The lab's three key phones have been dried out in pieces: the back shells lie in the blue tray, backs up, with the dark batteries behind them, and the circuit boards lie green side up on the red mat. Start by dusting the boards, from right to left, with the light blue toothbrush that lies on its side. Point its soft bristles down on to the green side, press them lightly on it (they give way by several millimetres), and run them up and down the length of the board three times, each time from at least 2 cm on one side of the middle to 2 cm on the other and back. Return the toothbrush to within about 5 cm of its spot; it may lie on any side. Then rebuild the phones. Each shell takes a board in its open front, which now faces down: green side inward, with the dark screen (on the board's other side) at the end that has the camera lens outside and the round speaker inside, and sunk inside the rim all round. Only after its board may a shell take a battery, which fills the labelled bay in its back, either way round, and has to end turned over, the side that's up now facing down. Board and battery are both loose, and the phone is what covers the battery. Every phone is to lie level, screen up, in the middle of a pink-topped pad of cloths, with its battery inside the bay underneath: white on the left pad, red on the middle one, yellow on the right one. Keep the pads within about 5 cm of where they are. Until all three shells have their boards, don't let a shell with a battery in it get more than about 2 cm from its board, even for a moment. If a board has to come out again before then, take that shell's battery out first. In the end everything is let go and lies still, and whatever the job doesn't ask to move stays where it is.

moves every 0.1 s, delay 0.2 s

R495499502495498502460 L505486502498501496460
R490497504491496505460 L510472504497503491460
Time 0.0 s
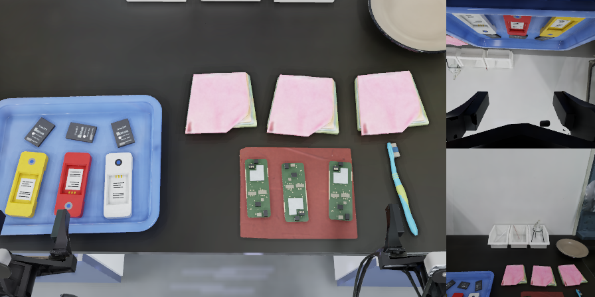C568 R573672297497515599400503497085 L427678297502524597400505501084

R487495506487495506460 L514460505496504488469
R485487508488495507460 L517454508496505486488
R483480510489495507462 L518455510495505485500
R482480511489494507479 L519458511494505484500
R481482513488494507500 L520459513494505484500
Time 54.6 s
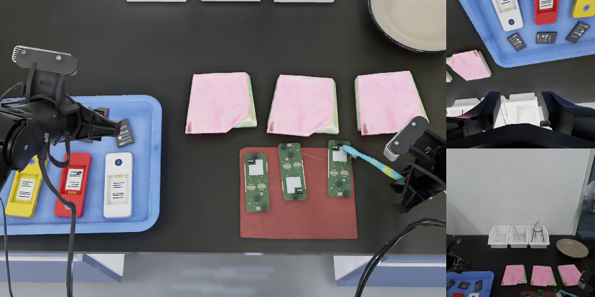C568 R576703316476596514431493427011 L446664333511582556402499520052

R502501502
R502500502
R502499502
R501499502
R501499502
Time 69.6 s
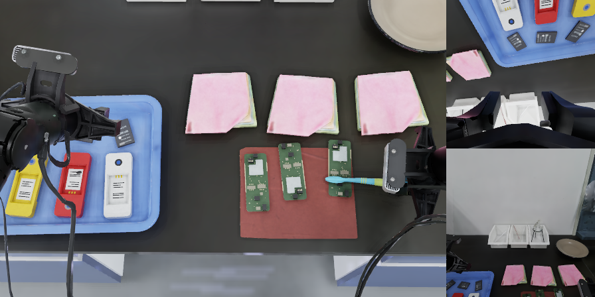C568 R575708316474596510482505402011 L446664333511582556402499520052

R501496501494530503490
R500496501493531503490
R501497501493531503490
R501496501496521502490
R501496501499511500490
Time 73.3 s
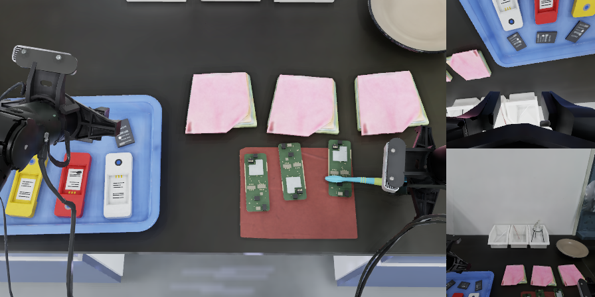C568 R575708316475596510482505402011 L446664333511582556402499520052

R501497500493531503490
R500497500493531504490
R500497500493531504490
R500497500496521502490
R501497500498511501490
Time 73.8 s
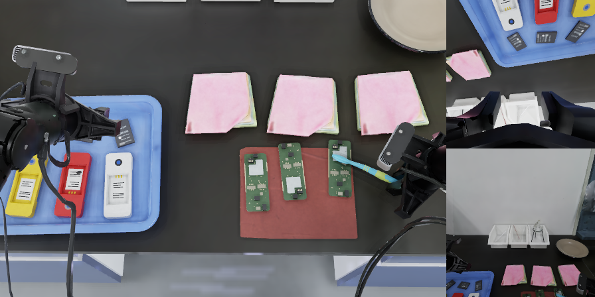C568 R575708316475596510443493418011 L446664333511582556402499520052

R501499500499504501490
R500502500
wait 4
R497486503505498498490
R493470507511495497490
R481467512512488496490
R472472516509482495490
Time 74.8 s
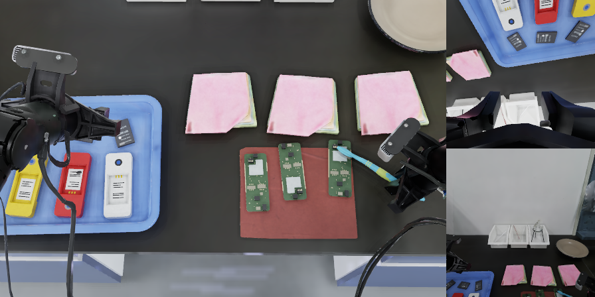C568 R574707317475596511434491426011 L446664333511582556402499520052

R467482516504479495490
R469487514502481496490
R474492511501484497490
R484495507501490498490
R487497506500492498490
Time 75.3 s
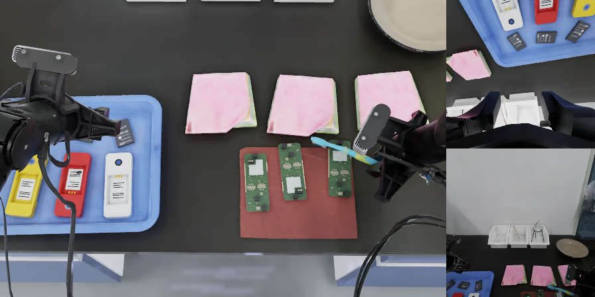C568 R563699322477596514453501412011 L446664333511582556402499520052

R488499506500492498490
R488499505499492498490
R490499505500493498490
R491498504500494498490
R492498504500495498490
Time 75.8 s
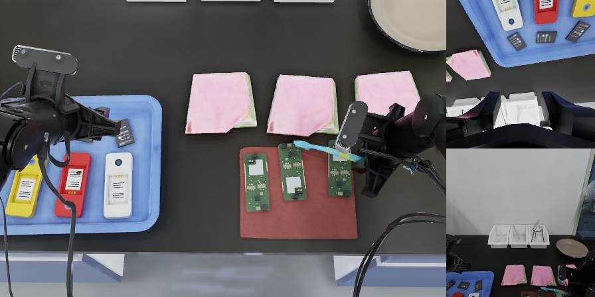C568 R558701324477597509462500408011 L446664333511582556402499520052

R492497504500495498490
R492497504500495498490
R495495503501496499490
R498495502
R499494502
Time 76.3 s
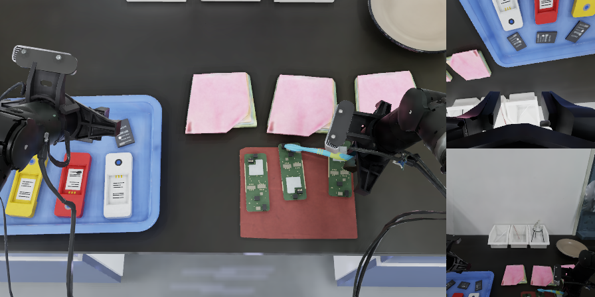C568 R555702325478597506468499405011 L446664333511582556402499520052

R499494502
R499494502
R499493502
R500494501
R500495501
R500496500
R500496501
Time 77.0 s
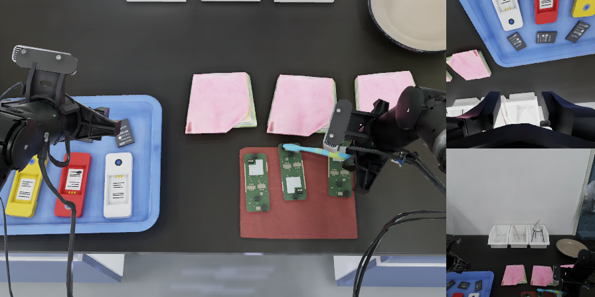C568 R554702326479597506469499405011 L446664333511582556402499520052

R500497500
hold
hold
hold
hold
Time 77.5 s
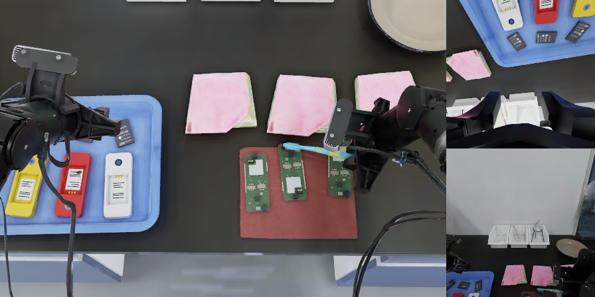C568 R554701326479597507469500405011 L446664333511582556402499520052

hold
R501506501498500500490
R502510501497500500490
R502511502496500499490
R502512501496501499490
R502512501496501500490
R502512500496501500490
R501512500496501500490
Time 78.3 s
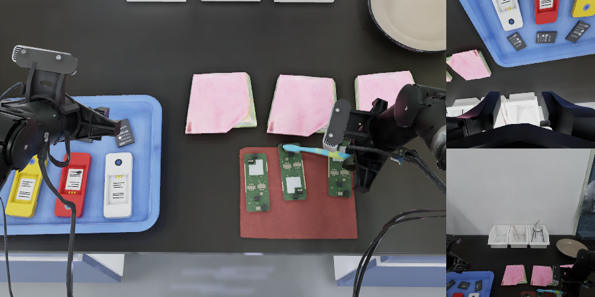C568 R554703326479598504470498405011 L446664333511582556402499520052

R501512501496501500490
R501509501497501500490
R501506501
R501504500
R501503500
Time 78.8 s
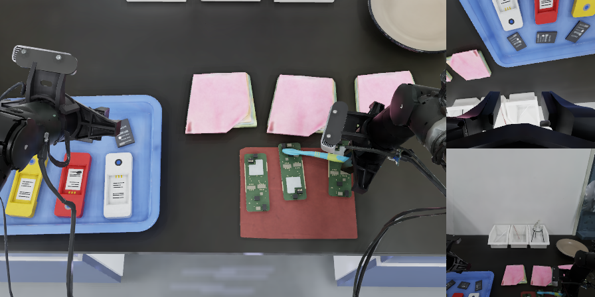C568 R554706326480598501470495405011 L446664333511582556402499520052

R501504500
R501504500
R501503500
R501502500
R501502500
R501502500
R501502500
R501502500
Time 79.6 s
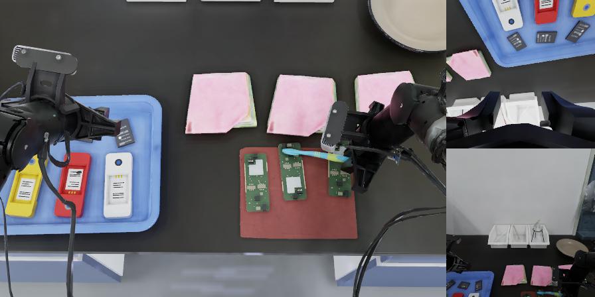C568 R554706326479598500470494405011 L446664333511582556402499520052

hold
R501498500
R501495500502501500490
R501495500504490500490
R501496500506480499490
R500496500508471499490
R499496499509467499490
R499495499509466499490
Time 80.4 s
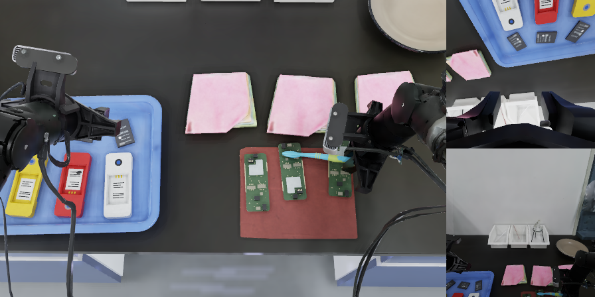C568 R555707326479598500480496402011 L446664333511582556402499520052

R499496499509466499490
R499496499509466499490
R499495499509466499490
R499496499507476499490
R499496499504486500490
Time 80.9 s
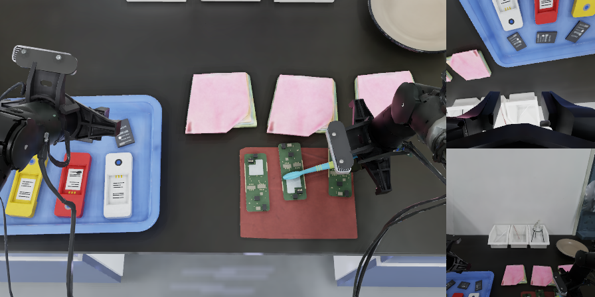C568 R555707326479598500523505403011 L446664333511582556402499520052

R499498499502494500490
R499500498500496500490
R499500498
R499500498
R499500498
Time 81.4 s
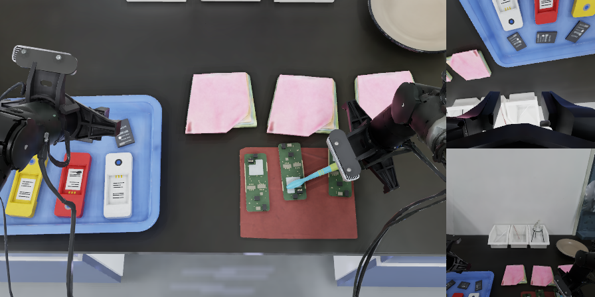C568 R555707326479598501537508407011 L446664333511582556402499520052

R499499498
R499499498
R499500498
R499500498
R499499498
R499500498
R499500498
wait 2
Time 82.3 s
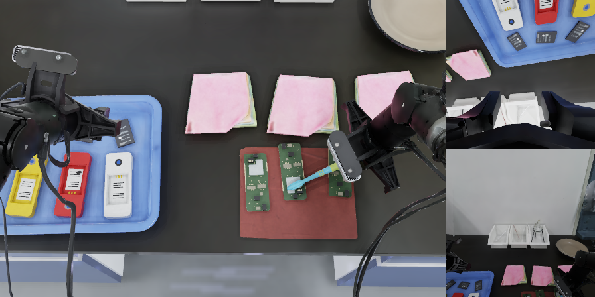C568 R555707326479598501539509408011 L446664333511582556402499520052

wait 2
R499498499
R499497499501500500490
R500497499499511500490
R501497500497521500490
R501497501495529500490
R500496503495532501490
R500496503495533501490
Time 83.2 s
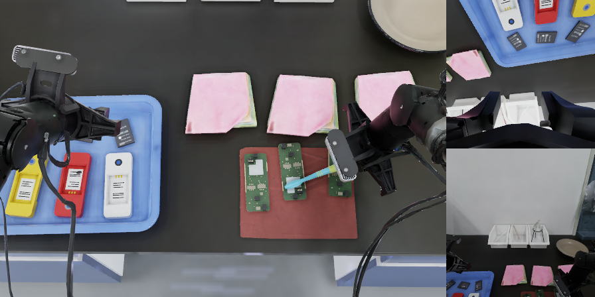C568 R555707325479598500529506404011 L446664333511582556402499520052

R500496503495533501490
R500496503495533501490
R500496503495533501490
R501496504497523501490
R501496504499513500490
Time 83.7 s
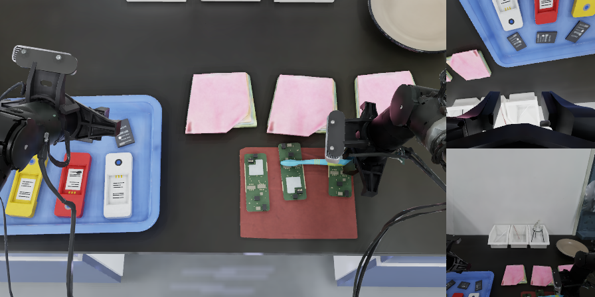C568 R555707325479598499486496401011 L446664333511582556402499520052

R501498504500505500490
R501501503500503500490
R501501504
R501501504
R501501504
